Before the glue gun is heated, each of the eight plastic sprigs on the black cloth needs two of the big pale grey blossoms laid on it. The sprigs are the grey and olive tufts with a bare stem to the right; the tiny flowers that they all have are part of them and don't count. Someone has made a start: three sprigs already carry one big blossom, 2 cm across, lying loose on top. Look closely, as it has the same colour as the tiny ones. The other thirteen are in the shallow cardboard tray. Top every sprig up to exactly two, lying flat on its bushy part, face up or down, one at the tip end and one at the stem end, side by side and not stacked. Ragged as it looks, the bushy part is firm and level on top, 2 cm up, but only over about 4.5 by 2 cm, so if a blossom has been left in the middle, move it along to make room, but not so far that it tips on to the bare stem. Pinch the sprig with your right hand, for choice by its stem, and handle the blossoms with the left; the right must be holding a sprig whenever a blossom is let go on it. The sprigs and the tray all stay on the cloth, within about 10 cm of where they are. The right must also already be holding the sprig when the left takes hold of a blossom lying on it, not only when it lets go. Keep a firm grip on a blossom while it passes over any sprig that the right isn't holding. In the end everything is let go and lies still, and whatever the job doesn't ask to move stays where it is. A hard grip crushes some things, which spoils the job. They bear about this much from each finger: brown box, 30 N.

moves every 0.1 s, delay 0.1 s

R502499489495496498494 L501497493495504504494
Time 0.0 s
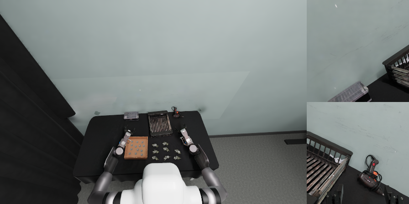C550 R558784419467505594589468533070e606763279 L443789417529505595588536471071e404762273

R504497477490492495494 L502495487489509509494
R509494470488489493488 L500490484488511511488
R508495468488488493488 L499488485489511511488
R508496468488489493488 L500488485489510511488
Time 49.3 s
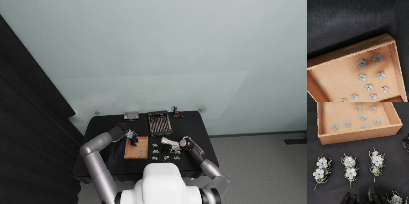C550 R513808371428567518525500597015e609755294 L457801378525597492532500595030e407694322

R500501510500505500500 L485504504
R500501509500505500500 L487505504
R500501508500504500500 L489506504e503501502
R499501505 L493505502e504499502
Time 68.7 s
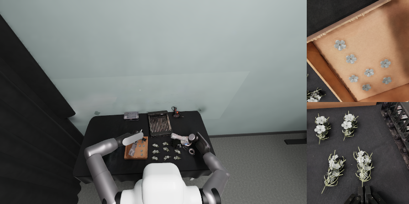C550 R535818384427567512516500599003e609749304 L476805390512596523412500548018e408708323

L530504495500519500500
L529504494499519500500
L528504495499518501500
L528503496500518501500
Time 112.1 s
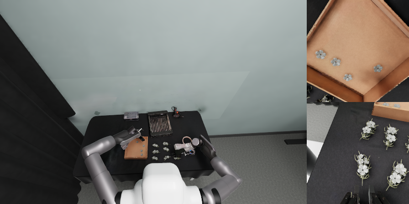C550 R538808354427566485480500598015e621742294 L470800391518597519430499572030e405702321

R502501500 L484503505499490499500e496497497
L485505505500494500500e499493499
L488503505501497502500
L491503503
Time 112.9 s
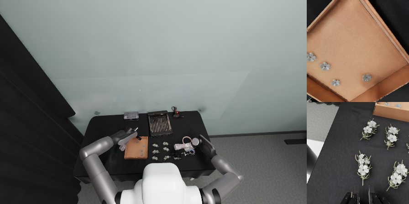C550 R538808354427567486480500598015e622738297 L463802394517596520424499565030e403702320

L493506501e502495501
L493504502
L494504503
Re502492505 L496504503
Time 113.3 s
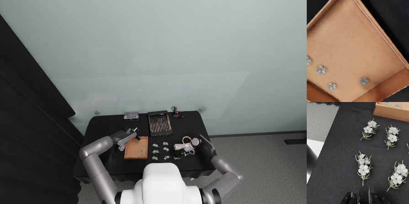C550 R538808354427567485480500598015e622737297 L460804394517597520424500564030e404701320

Re502493505 L498503501
L500502499
hold
hold
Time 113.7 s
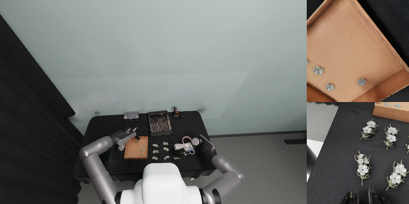C550 R538808354427567486480500598015e622736298 L460805395516597520423499564030e404701320

hold
hold
hold
hold
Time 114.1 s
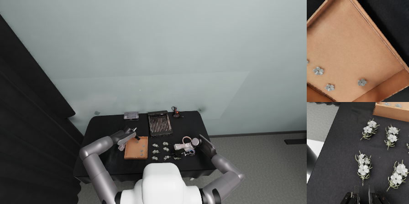C550 R538808354427567485480500598015e622736298 L460805395516597520423500564030e403702320

hold
R498505501 L496510495500500500505
R495510501 L493521490500500500505
R494513500 L492530490
R494513498 L494532493
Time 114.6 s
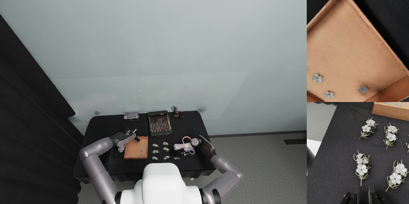C550 R537811355427567486480499598015e621737299 L459812392517596521424499564034e403704320

R496512498 L497524497
R496511498 L499517498
R497510499e496500506 L500508500
R497510499e497499506 L499504500
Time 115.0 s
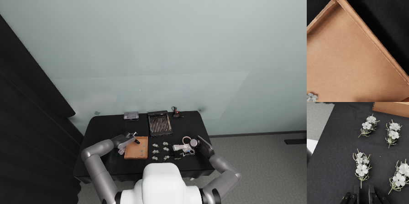C550 R536815354427567486480500598015e620739300 L458818391516597520423499564034e404708320

R498508499 L500503500499500500494
R498507499 L500503499500500500494
R499504499 L500503498500500500488
R499503499 L501503497499501499488
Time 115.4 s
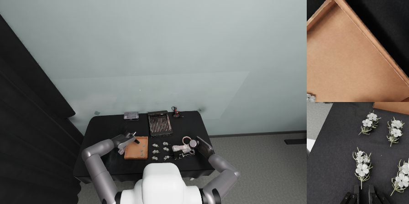C550 R535817354427567486480500598015e619739301 L457819392516596521423499564026e404708321

R499501499 L501502497499501499488
L500502498499500500489
L501493497499500500490
L502484497499500500494
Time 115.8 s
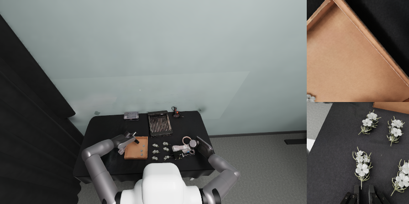C550 R535818354427567486480500598015e619739301 L458819391517597519424500564019e404707320

R500501499499499500494 L505476499501500500494
R500501499499499500494 L507474501502500500494
R500500500500500500492 L509478499501500499504
R500499500500500500494e502495503 L507481500
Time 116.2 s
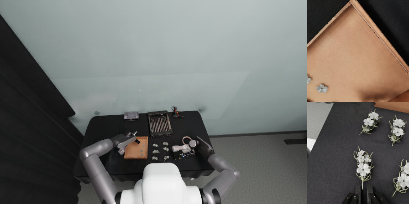C550 R535818354427567485480500598008e619739301 L461811389516597519424500565019e403704319

R500500500500500500495e501494503 L505485501
L505488501
L504490501
L504490501
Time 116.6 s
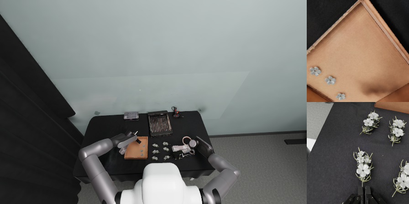C550 R535818354427567485480500598003e619738302 L463808387517597519424501565019e402703319

R500500500500500500504 L503490502
L503490502
L502491502
L501493503
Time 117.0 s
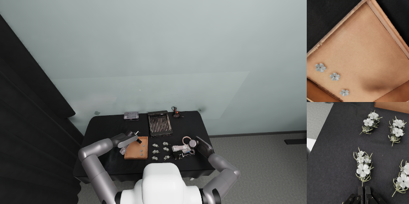C550 R535818354427567485480500598003e619738302 L465806386517597519424501565019e402702319

L500495504
L499496504
L499496504
L499496504
L499496504
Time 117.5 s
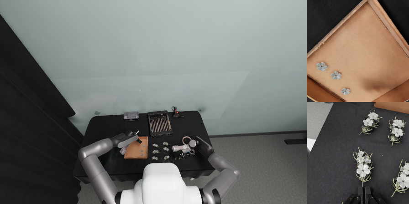C550 R535818354427567485480500598003e619738302 L465805387517597519424500565019e402702319

L499498503
L499499502
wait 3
L511501493500504500500
L522501486500509500500
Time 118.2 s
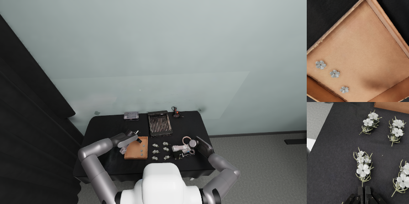C550 R535818354427567485480500598003e619738302 L465805387517597520424500565019e402701319

L532502480500512500500
L534503479500513500500
L534504478500513500500
L533504477500513500500
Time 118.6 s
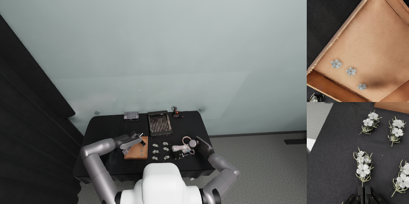C550 R535818354427567485480500598003e619738302 L478805380520596517436499577019e405701322

L533504477499513500500
L534505476499513500500
L522504485499508500500
L522504484499508500500
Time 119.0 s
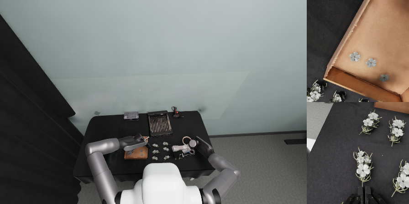C550 R535818354427567485480500598003e619738302 L489806373523596513449500586019e411701325

L526504482500510500500
L533505476500513500500
L521504483499508500500
L521503484499508500500
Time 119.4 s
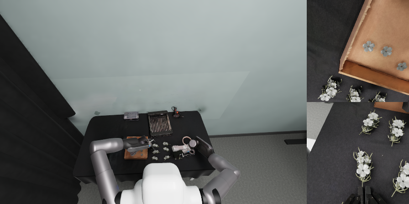C550 R535818354427567485480500598003e619738302 L499807367524596511461500592019e416701328

L527504481500510500500
L534504477500513500500
L521503484499508500500
L521503485499506500500
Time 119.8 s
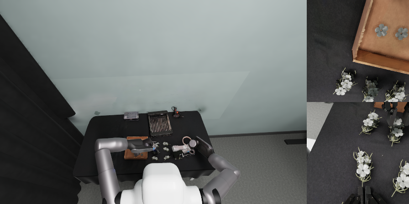C550 R535818354427567485480500598003e619738302 L509808361525596507473500596019e422702331

L526504483500506500500
L534505477500507500500
L521504484499504500500
L519506486
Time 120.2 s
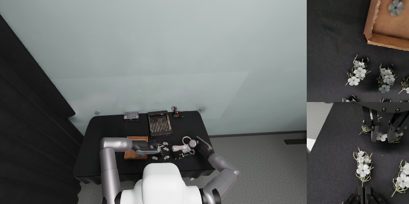C550 R535818354427567485480500598003e619738302 L519809355526596506480500598019e429704333

L522510486
L521512486
L511512492
L504508498
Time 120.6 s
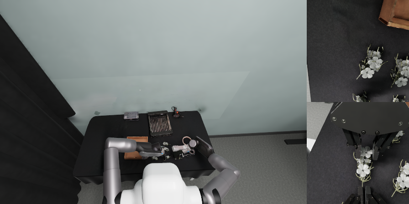C550 R535818354427567485480500598003e619738302 L525812352526596505480500598019e433707334

L502505498
L501503498
L500502498
L501502498500501500514
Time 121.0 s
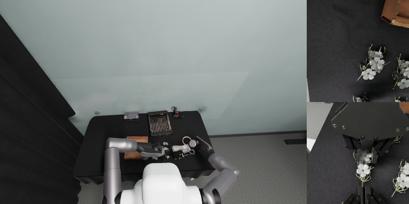C550 R535818354427567485480500598003e619738302 L525813352526597505480500598019e434708334

L501502499500501500511
L500502498500500500508
L500501500
L500499499
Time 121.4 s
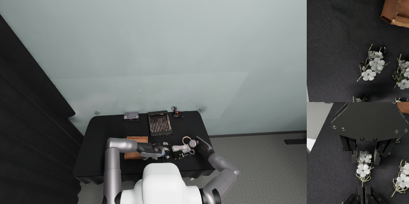C550 R535818354427567485480500598003e619738302 L525814352526597506480500598030e434708334

hold
L493487501
L486476502
L475473508
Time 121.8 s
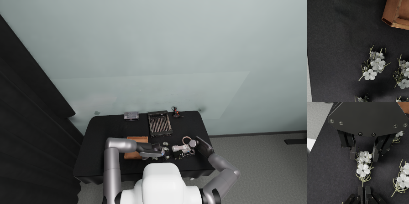C550 R535818354427567485480500598003e619738302 L523809351526597505480500598030e431705333

L467475511
L476486509e483481494
L491495505e496490498
L499499500
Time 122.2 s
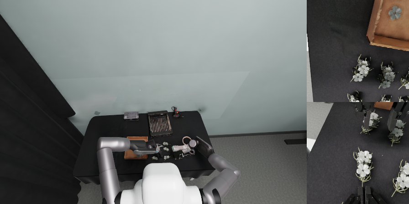C550 R535818354427567485480500598003e619738302 L514803354526596505480500598030e424699331

hold
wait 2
R500499500500500500514 L489499509500503499505
R500499500500500500513 L477498518500505498505
R500500499500500500510 L477498520
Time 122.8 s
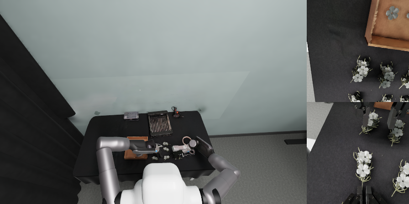C550 R535818354427567485480500598014e619738302 L511803356528596503485501599033e423697330

R500499499 L477498520501501499500
R501498500 L474497521501504498500
L475498521
R503487501 L477498519500502499500
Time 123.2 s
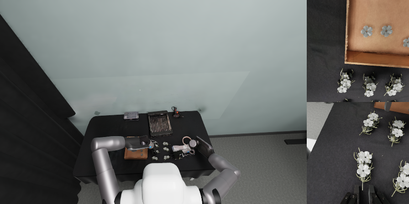C550 R535817354427567485480500598015e620737301 L502802363529596503488500599034e418694328

R506477501 L476498519500504497500
R514475501501503499500 L471498524501503498500
R521479499501507497500 L473498521501502498500
R525489496500508497500 L477498519501502499500e488506495
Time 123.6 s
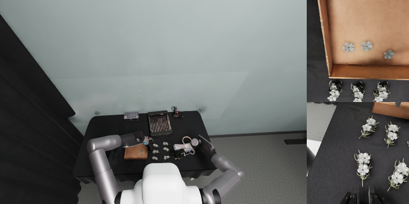C550 R540809354428568489485500599015e624732298 L493801369533594501495500600034e414693326

R525497494500508497500 L478499517501502499500e488509495
R524502494500507497500 L484500514500502498500
R522501494500506497500 L484501513500501498500
R520500495500506498500 L485503512500501499500
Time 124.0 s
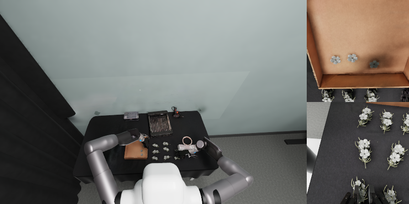C550 R549808353430571496495500600015e629727291 L487800375535594501499500600034e411695324

R518500495500506498500 L485504510500501499500
R516501496500505498500 L487505508e495510499
R514501496499504498500 L488507507e495512499
R513501496499504499500 L492507506
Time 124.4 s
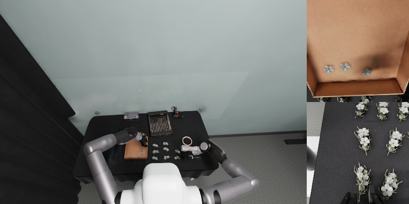C550 R556808351431573501502500600015e632723287 L482802378536593500500500600034e410697324

R511500497500503499500 L493506505
R507501498 L495504504
R505500498500502499500 L495504503
R506501498 L495505503
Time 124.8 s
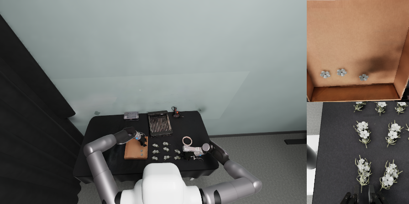C550 R559808351432574504505500600015e633721284 L480804380537593501500500600034e410699324

R506501498500502499500 L496505502
R506501498 L498503500
R507500497500502499500 L499502499
R504500498 L499502500
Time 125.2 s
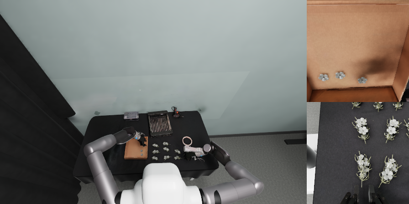C550 R562808351433574506508500600015e634720283 L479804380536593501500500600034e410699324

R501501498 L499502500
hold
hold
hold
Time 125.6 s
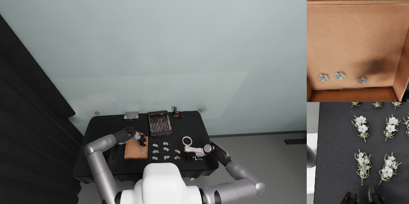C550 R562809350434575506509500600015e634720283 L479805380536593500500500600034e410701324

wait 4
R499505501 L495510499500500499500
R497511502500500499500 L491521499500500497500
R496513501500500498500 L488530500499499497500
R496512501 L488532500499499497500
R497511501499500499500 L493524500
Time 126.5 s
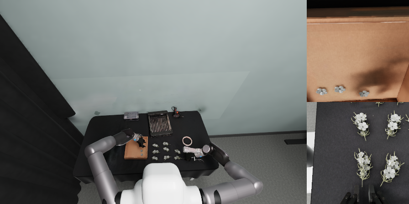C550 R561813351435576506509500600015e633721284 L476814380540591500500500600034e409705324

R498511501499500498500 L498517500
R498509501 L501508501
R498508501 L501504501
R499508500 L500504500501500500494
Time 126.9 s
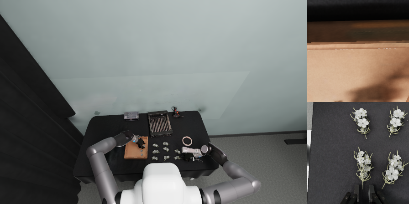C550 R560816351436577505509500600015e632723285 L475818380541591500500500600033e410709325

R499508500 L500503500501500500494
R500505500 L500503499500500500488
L500503497499500501488
L499503497499500501488
